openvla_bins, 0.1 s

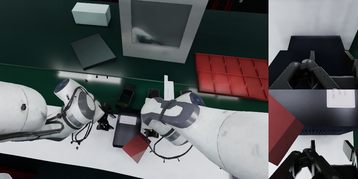R 64 190 773, -42 45 78, 13 -83 55, 55. L -112 170 790, 42 55 72, 13 -82 55, 55. Camera 849, 0 -55 -83

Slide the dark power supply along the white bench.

121 127 129 128 128 128 159 134 129 128 129 122 132 158
